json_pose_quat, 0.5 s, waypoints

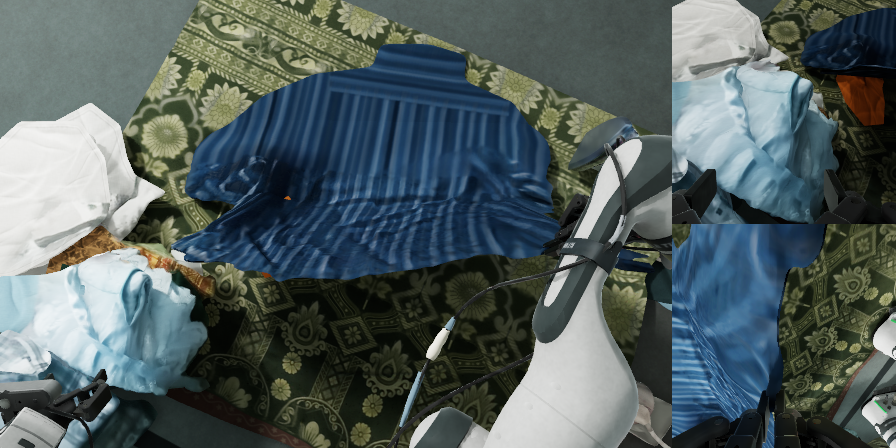R 481 -536 432, -17 40 -90, -96 15 25, 9. L 348 280 408, 50 -2 -87, -2 -100 1, 89. Camera 416 -213 1313, 16 3 -99, -10 -99 -5
{"right": {"position": [0.481, -0.536, 0.432], "rotation": [0.062, -0.616, 0.755, 0.217], "gripper": 0.009}, "left": {"position": [0.348, 0.280, 0.408], "rotation": [0.008, 0.966, -0.008, 0.258], "gripper": 0.089}}

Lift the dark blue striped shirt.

{"right": {"position": [0.495, -0.541, 0.447], "rotation": [0.060, -0.613, 0.756, 0.222], "gripper": 0.000}}
